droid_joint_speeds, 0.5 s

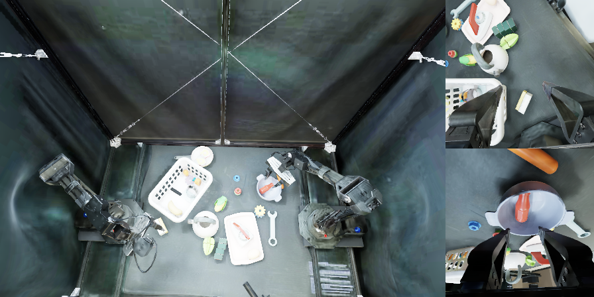R joints -55 -3 37 25 60 73, 185 -235 90, -22 27 -94, -78 -63 0, 43. L joints -40 -42 43 22 59 -12, -99 239 227, -8 -58 -81, -83 48 -27, 61. Camera -228 1 1248, 45 0 -89, 2 -100 1

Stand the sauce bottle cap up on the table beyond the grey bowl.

[-0.02, -0.02, 0.03, 0.01, 0.00, 0.04, 0.28, 0.00, 0.00, 0.00, 0.00, 0.00, 0.00, 0.00]
